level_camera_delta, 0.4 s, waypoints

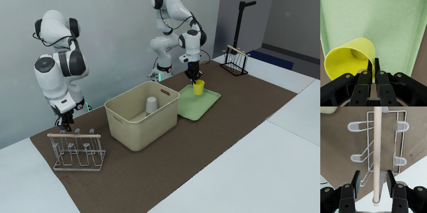R -408 700 859, 0 98 21, -2 21 -98, 44. L 229 814 1459, 10 99 -4, -84 11 53, 7. Camera 935, 0 57 82, 100 0 0

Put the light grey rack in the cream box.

R500500500500500500501 L401380409498509502494
